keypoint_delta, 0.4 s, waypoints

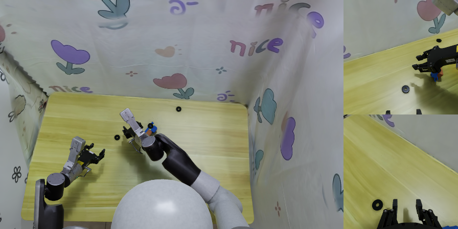R -179 1168 432, -48 64 60, 78 0 62, 34. L -306 1132 312, 35 62 71, 90 0 -44, 49. Camera 1248, 1 92 39, 100 -1 0

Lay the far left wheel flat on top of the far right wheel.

R630508565531501537558501515 L500500500503500498495500502
